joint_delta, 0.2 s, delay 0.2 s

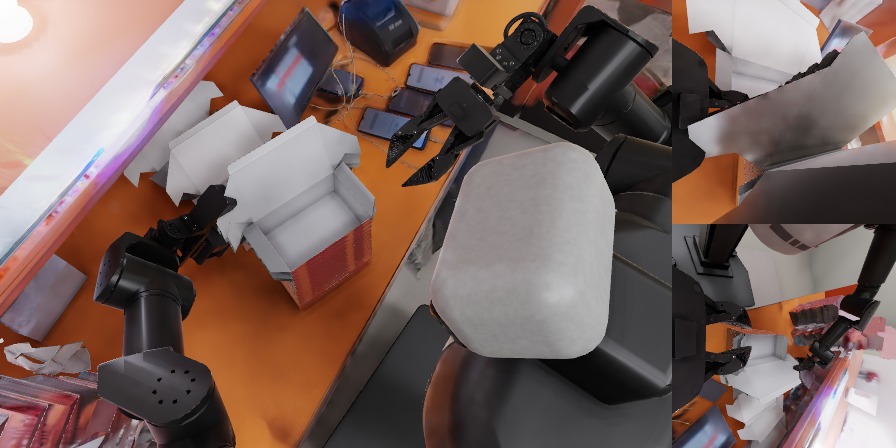R joints 15 -42 -33 -159 -15 62 81, 294 -185 333, 29 71 -64, 95 -29 10, 35. L joints 104 165 69 -45 44 -9 -48, 535 -39 68, -4 -65 -76, -96 23 -15, 2. Camera 139 190 1032, 24 -32 -92, -80 -59 0

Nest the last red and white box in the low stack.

R500500500500500500500501 L415347498211565686643498
